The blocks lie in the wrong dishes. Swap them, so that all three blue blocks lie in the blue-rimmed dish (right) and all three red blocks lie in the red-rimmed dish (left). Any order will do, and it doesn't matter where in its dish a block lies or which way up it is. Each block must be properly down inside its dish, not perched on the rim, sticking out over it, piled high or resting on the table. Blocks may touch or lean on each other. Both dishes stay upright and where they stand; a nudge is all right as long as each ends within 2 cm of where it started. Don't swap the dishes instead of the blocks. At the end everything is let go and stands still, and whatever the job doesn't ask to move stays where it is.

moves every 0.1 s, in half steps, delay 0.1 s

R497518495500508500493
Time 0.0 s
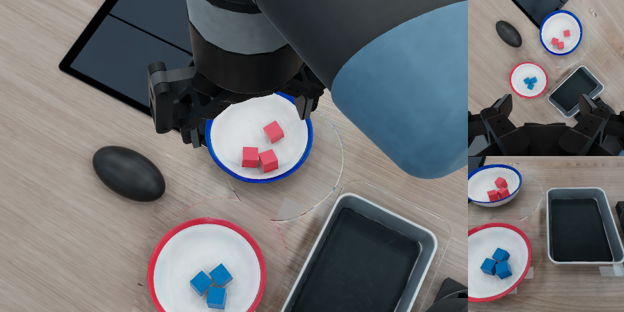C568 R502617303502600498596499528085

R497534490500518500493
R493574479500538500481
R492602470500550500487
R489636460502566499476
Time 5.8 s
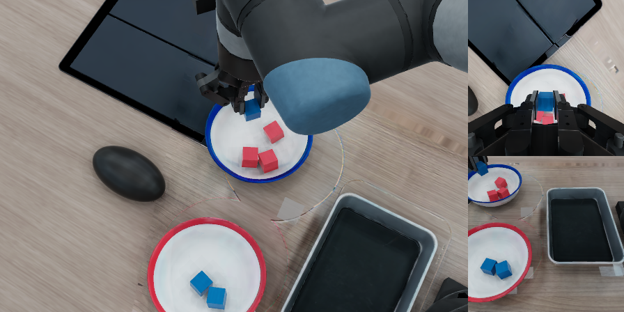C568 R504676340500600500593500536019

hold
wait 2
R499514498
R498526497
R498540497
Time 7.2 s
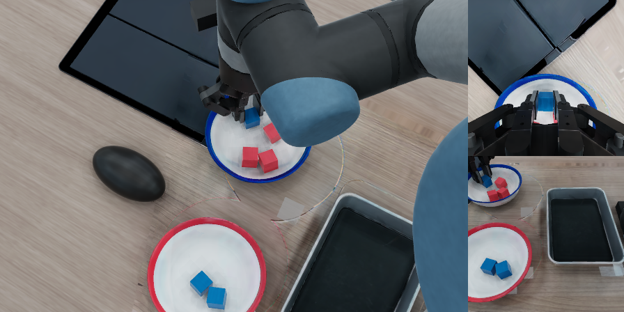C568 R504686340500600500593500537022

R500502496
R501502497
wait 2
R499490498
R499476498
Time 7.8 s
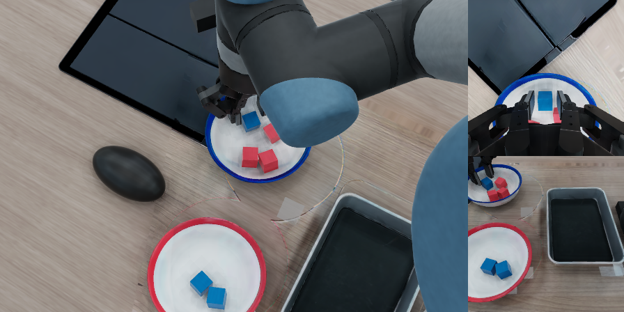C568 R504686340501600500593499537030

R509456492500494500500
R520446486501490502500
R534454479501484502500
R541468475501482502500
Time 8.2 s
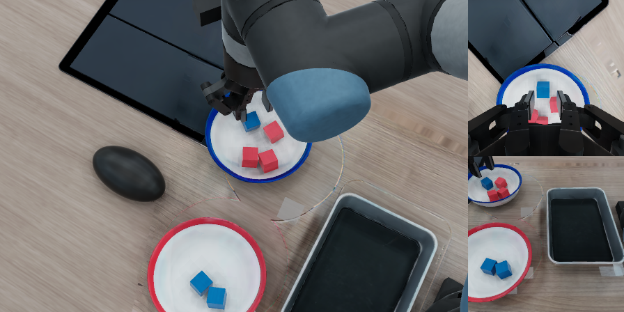C568 R506679338501600500591500541030

R537486477500484500500
R530492481500488500500
R515498489500494500500
R507498496
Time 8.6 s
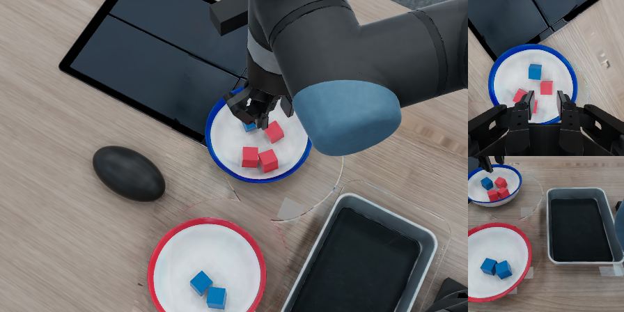C568 R512676334500600500587500549030

hold
hold
R500514500500504500500
R498528501500508500500
R498544501500508500500
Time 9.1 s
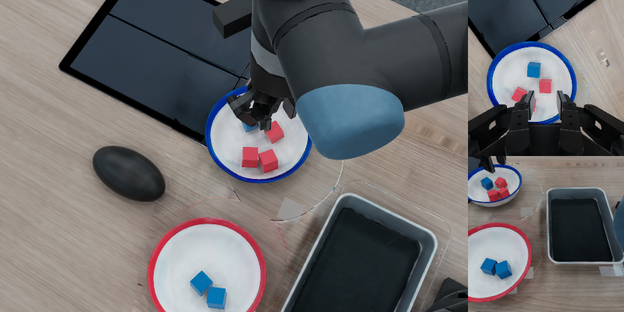C568 R512677334500600500587500549030

R499548503500506500500
R500544500
R500536500
R501522497
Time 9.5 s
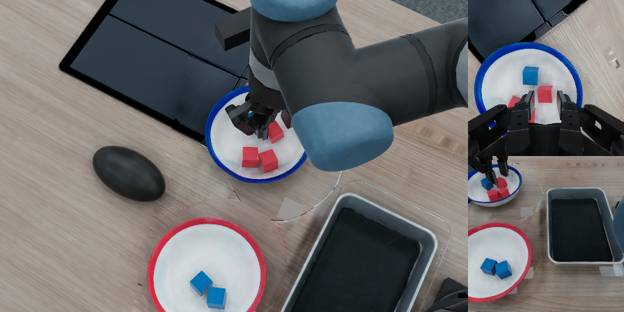C568 R512685334500600500589500546030

R501516497
R502504499500500500495
R500500500500500500495
R500494500500500500470
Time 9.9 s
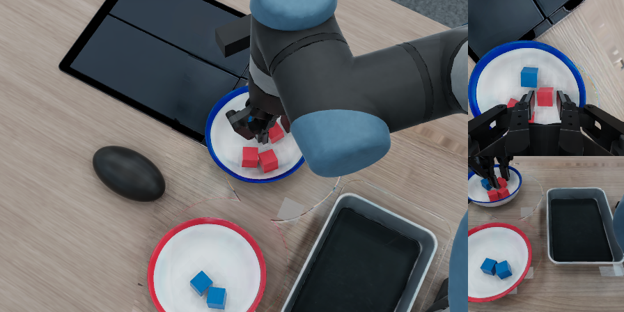C568 R512687334500600500589500546028

R500492500500500500475
R499492503500500500476
R499496503500500500480
R499498503500500500480
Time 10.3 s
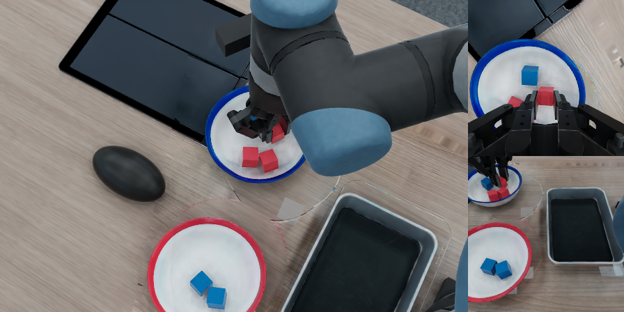C568 R512686334501600500589500546020

R499498503500500500481
hold
R499486503
R500474500
R497456495
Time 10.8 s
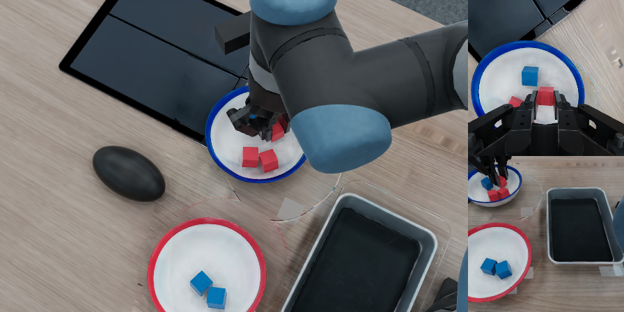C568 R512685334501600499589500546020

R493446492
R476452465500494500490
R461466439501488502490
R439486404501480502490
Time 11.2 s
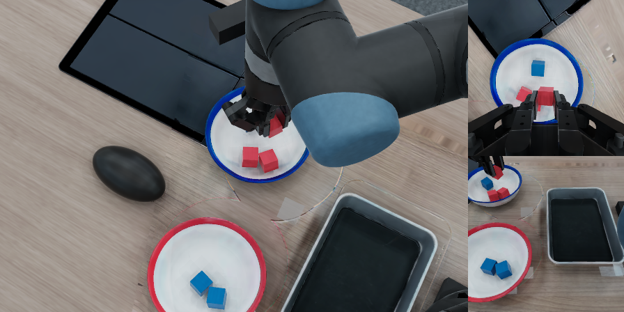C568 R510677330501600499588500547019

R429494386502478499490
R420500370500476500490
R420500366500476500490
R427500374500476500490
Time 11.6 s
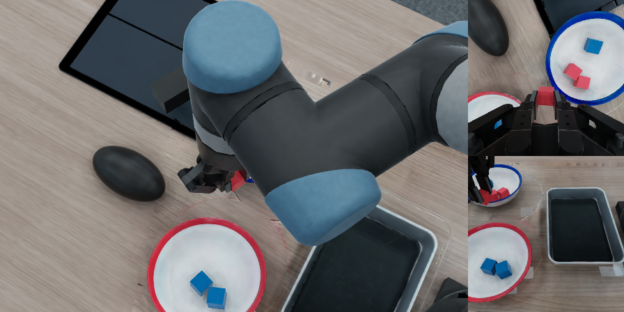C568 R497676310500600500581500559019

R432500382500478500490
R450500416500484500490
R463500438500488500490
R483500473
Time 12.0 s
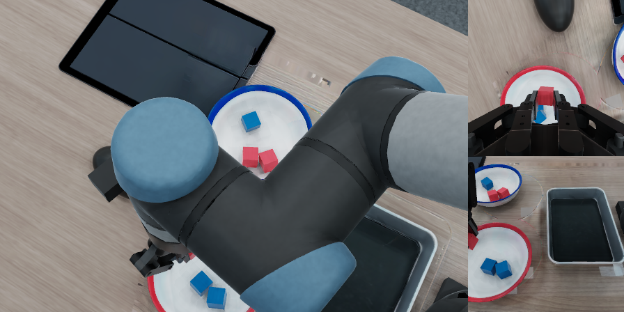C568 R486676291500600500572500569019

R491500489
hold
hold
R500512504
R502522508
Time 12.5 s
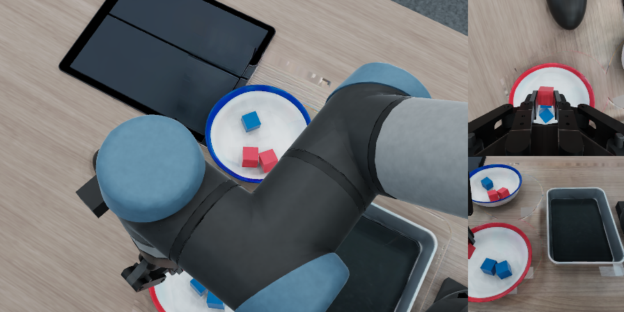C568 R484676288500600500571500570019

R504536507
R505540504
R505538502
R504530500
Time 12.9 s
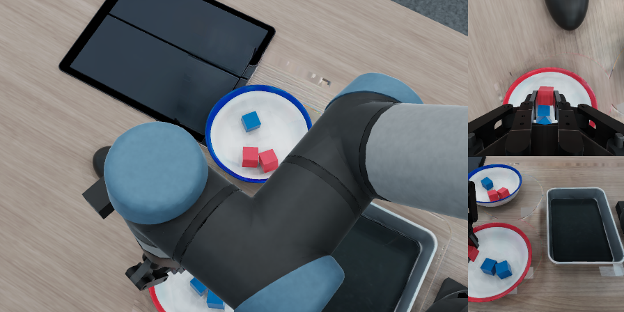C568 R484681290500600500571500570019

R503520498
R502514499
R503508498499500498516
R503504498499500498516
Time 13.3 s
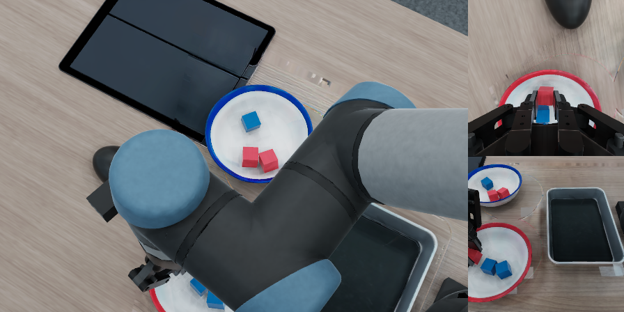C568 R485685290500600500571500570019

R503502498500500500516
R502502499500500500509
hold
hold
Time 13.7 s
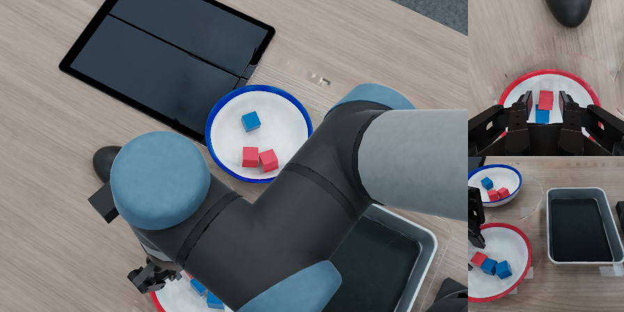C568 R485685290500600500571499570035

hold
R502488499
R502476499
R512458484
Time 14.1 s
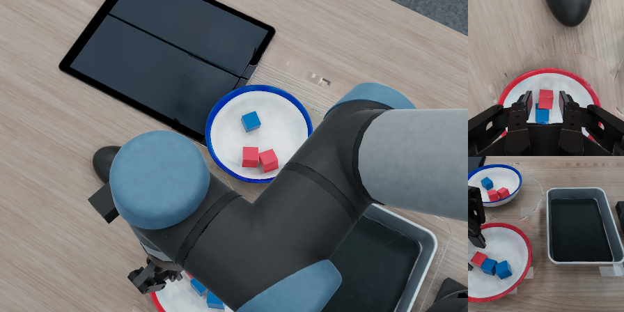C568 R485684289501600500571499570035

R520450470
R527456462500498500500
R526470465
R518488479
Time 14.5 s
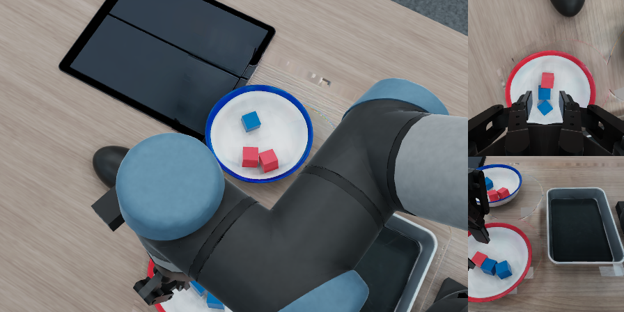C568 R489676285501600500571499571035

R508496489
hold
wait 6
R500516500
R500530500
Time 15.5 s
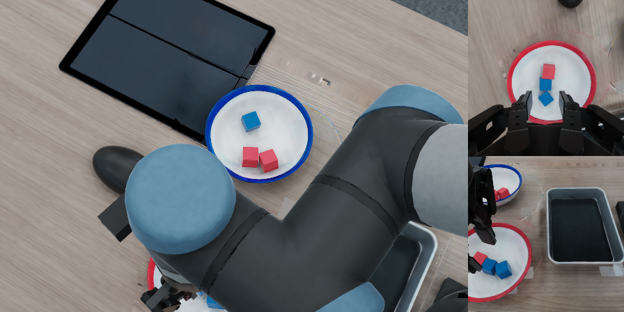C568 R490676283501600500570499571035

R502546499
R502552499
R502548499
R500540500
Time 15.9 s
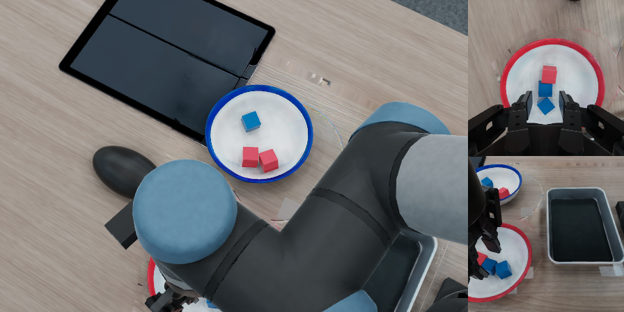C568 R490684282501600500570499571035

R500524500
R500516500
R500504500500500500489
R500500500500500500489
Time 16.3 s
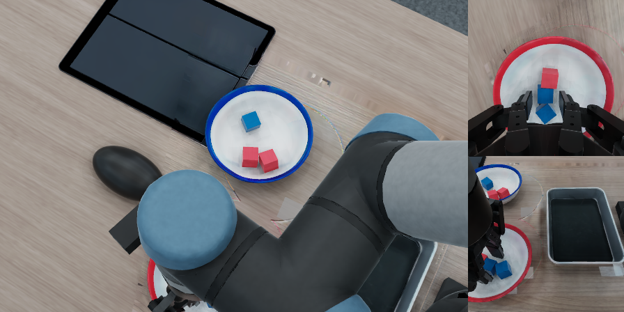C568 R490688282501600500570499571035

R500494500500500500465
R500492500500500500475
R500492500500500500477
R498496501501500502481
